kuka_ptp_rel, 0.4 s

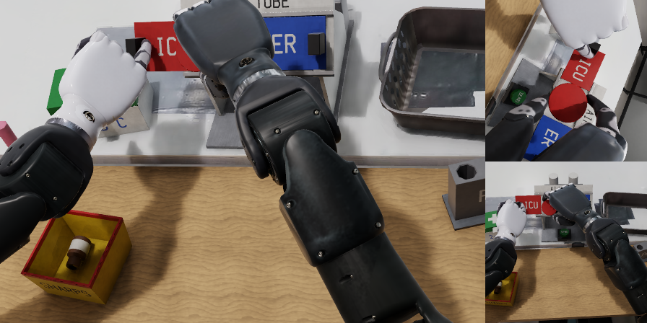R joints -46 0 20 7 -71 1 24, 547 82 188, 51 48 -71, 57 43 70, 42, tips 8 88 167, 8 148 177, -5 102 119, -25 104 120, -43 106 119. L joints -41 31 -42 -3 110 5 -42, 570 216 127, 68 55 -49, 73 -61 32, 89, tips -18 70 167, -19 172 172, -2 100 118, 18 103 120, 36 106 119. Camera 18 -210 693, 58 31 -76, 22 -95 -22

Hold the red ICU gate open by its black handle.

R: PTP_REL {A1 -0.52, A2 -0.04, A3 -0.09, A4 3.16, A5 0.23, A6 -0.88, A7 -2.55}
R: GRIP(0.0)
L: GRIP(92.7)
